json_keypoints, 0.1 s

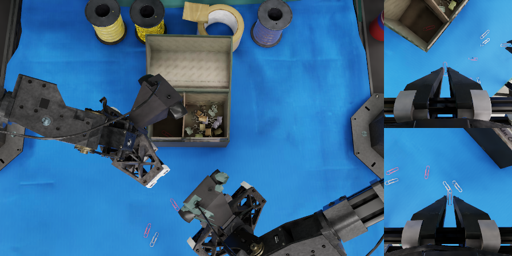R -158 -41 85, 35 31 -88, 72 -69 3, 6. L -58 85 143, 2 -25 -97, -74 -66 15, 6. Camera -159 11 781, 23 -2 -97, 1 -100 2
{"right": {"points": [-199.0, -79.1, 190.7, -166.9, -32.4, 84.2, -148.1, -50.5, 85.1]}, "left": {"points": [-60.7, 115.1, 258.8, -67.6, 76.3, 144.7, -48.4, 93.5, 140.7]}}

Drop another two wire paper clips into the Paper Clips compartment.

{"right": {"points": [-175.9, -74.2, 241.2, -142.3, -27.2, 135.6, -128.1, -41.3, 135.7]}, "left": {"points": [-24.4, 117.9, 275.3, -28.4, 71.3, 164.3, -13.8, 84.3, 160.1]}}
